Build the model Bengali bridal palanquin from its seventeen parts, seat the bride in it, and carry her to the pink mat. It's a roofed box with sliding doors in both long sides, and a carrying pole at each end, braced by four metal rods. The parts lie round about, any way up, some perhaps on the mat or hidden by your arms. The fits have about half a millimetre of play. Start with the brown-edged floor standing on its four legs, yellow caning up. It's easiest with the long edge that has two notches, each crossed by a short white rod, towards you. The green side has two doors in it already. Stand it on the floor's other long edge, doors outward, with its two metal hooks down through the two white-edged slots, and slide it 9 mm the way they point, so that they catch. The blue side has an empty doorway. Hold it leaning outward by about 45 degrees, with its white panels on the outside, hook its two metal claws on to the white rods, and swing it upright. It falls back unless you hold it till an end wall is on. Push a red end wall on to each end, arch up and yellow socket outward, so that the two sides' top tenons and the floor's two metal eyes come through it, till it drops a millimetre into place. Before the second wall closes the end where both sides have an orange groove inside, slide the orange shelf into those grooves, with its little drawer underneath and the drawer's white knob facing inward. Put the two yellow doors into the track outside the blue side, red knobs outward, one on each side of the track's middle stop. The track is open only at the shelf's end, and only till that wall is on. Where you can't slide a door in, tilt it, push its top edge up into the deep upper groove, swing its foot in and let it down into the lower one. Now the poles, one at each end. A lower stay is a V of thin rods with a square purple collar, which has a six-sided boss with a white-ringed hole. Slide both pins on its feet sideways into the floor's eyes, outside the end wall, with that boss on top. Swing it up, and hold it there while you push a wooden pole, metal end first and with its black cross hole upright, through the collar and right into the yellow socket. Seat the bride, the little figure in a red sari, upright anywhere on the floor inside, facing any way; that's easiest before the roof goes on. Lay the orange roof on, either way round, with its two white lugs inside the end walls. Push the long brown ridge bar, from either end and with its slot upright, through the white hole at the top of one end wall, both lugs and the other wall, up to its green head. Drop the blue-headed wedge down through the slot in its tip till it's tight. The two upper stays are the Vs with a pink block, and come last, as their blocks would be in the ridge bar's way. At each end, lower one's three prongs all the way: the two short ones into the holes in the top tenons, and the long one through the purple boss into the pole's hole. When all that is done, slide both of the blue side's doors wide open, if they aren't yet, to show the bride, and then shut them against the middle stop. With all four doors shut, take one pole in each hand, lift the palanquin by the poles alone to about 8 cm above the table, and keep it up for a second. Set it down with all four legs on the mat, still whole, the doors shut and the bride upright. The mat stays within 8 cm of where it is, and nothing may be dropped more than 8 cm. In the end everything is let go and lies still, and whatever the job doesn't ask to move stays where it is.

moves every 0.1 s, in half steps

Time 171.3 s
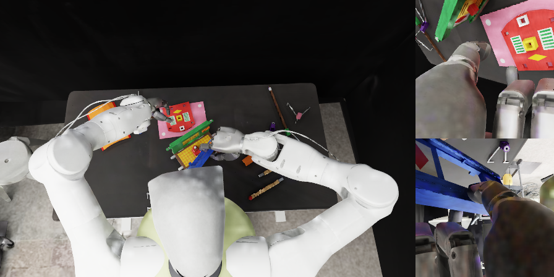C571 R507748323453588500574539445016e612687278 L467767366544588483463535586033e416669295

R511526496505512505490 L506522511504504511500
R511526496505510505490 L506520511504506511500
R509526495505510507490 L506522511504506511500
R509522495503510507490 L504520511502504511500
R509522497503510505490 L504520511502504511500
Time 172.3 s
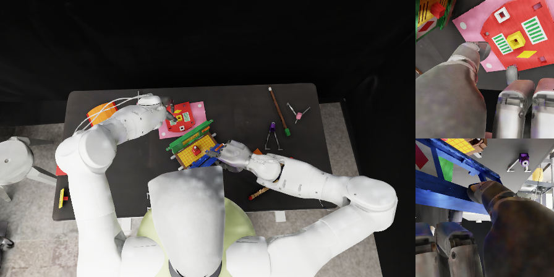C571 R512762321447583518558551437016e615695272 L469778373524596487465521591033e428675301

R509520497503508505490 L505518509504504511500
R509524497505510505490 L504520511504506511500
R509524497505510505490 L506520509504506511500
R507520497503510505490 L505518509503504509500
R507518497503508505490 L505516509503504509500
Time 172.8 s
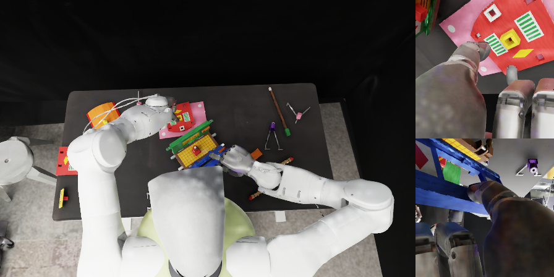C571 R514767320445580526550556434016e616698272 L470782376515598490467515593033e434678302

R507518497503506505490 L503516507503504509500
R505516497504506503490 L505514507503504507500
R502510498 L503510505
L501508504501502504500
L501510506503502507500
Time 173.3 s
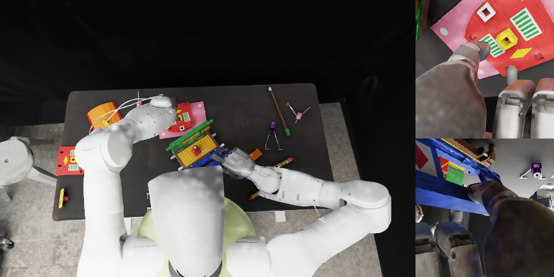C571 R515770320445578530547558434016e615699272 L471785377509599492469511594033e437681303

L503512505503502507500
L503510505e500516502
L501508504501502504500e498514502
L499508504
L504508503501502504500
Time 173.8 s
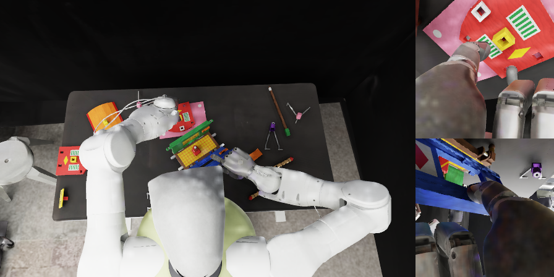C571 R515770320445578530547558434016e615699272 L472787379505600493470508595033e438684304

L504508503
L502508502501502504500
L500506502
L502506502501502504500
L501506504
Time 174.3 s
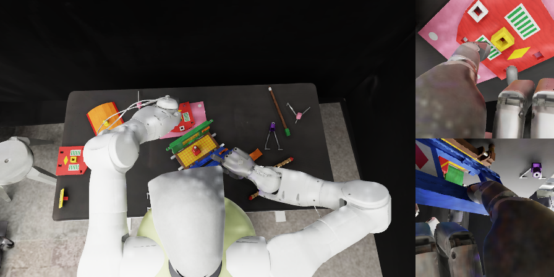C571 R515770320445578530547558434016e615699272 L472789379502600494471506595033e440685304

L502508502501502504500
L502508502
L501506504e496514501
L501506504501502504500e494514501
L500506502
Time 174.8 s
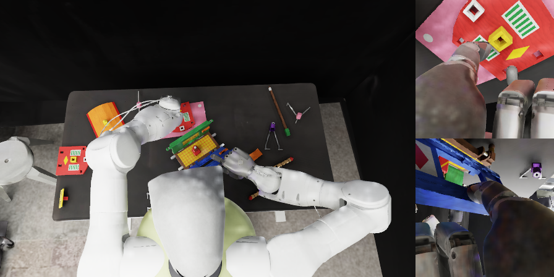C571 R515770320445578530547558434016e615699272 L472791381499600495472504596033e441688305

hold
hold
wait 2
L500504498
L500506498
L500508500
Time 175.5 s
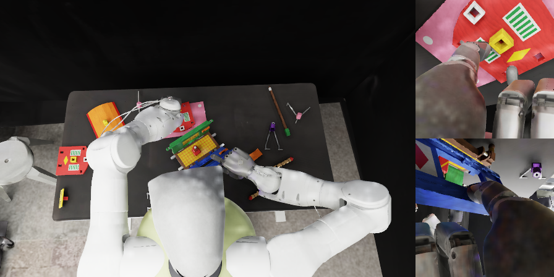C571 R515770320445578530547558434016e615699272 L473791380498600495472504596033e441688305

L500508502
L500508500
L500506500
L500506500
L502508500
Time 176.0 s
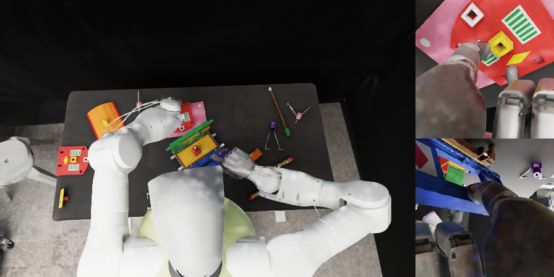C571 R515770320445578530547558434016e615699272 L472793380498600495472504596033e441690305

L502508500
L500506500
L500504500
L500506500
L500508500
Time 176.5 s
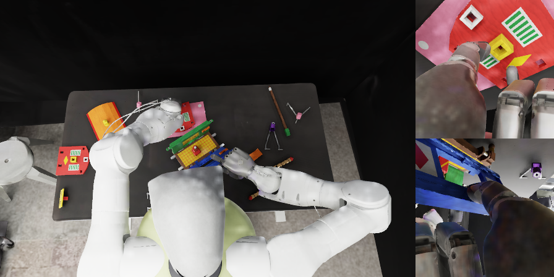C571 R515770320445578530547558434016e615699272 L472795380498600495472504596033e441692305

L500508500500498500500
L502506500
L502506498e492512499
L500508498e492514501
L498508500
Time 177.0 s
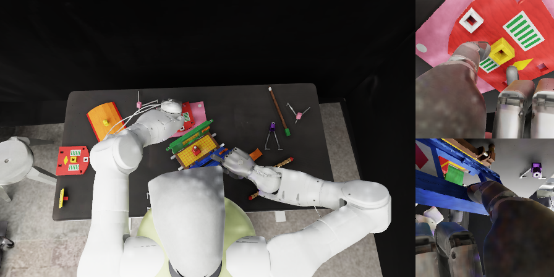C571 R515770320445578530547558434016e615699272 L473797380498600495471504596033e441694305

L500504500
L500506500
L500508500
L500508500
L500506500
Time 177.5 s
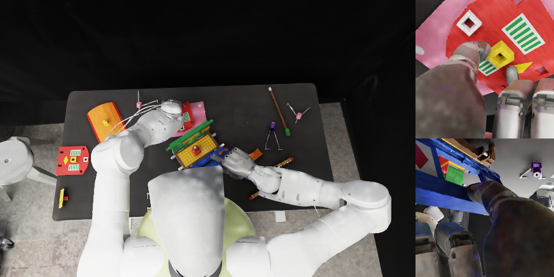C571 R515770320445578530547558434016e615699272 L473799380498600495471504596033e441695305

L502506500
L502506500
L500508498
L500508500
L500508500
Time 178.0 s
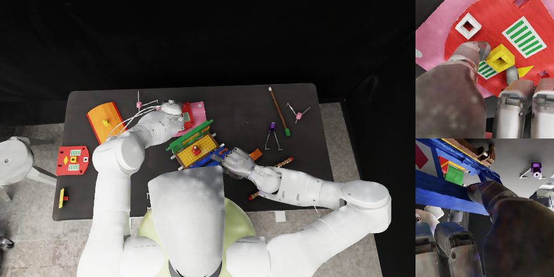C571 R515770320445578530547558434016e615699272 L473800380498600495471504596033e442697305

L500506500
L500502500500500502465
L500500500500500502465
L500502500498500500481e492506499
L500502500498500500481e492506499
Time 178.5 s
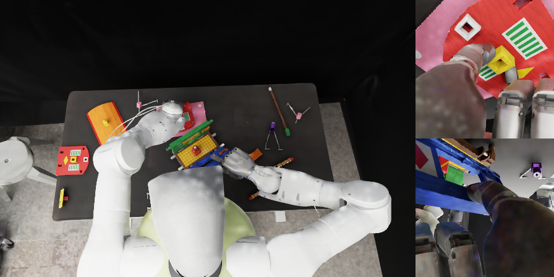C571 R515770320445578530547558434016e615699272 L473801380498600495471504596022e442698305

L498502498500500500481
L500500500
hold
hold
hold
